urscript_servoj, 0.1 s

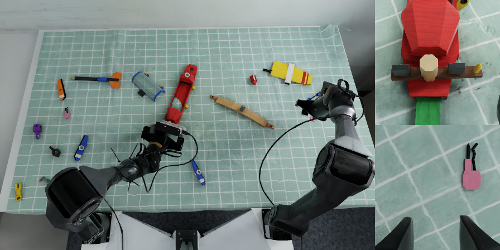R joints -23 107 -74 -2 48 2, 368 -460 77, 20 -11 -97, -40 -92 2, 34. L joints -46 101 -38 -56 -24 34, 317 66 43, 68 -24 -69, -34 -94 -1, 97. Camera 6 0 928, 36 -1 -93, -2 -100 0
servoj([-0.4051, 1.8752, -1.2931, -0.0411, 0.8358, 0.0368]) # right
rq_move(171) # right
servoj([-0.8104, 1.7559, -0.6547, -0.9807, -0.4205, 0.5861]) # left
rq_move(16) # left

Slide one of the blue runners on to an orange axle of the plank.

servoj([-0.4616, 1.9050, -1.3196, -0.0152, 0.8052, -0.0139]) # right
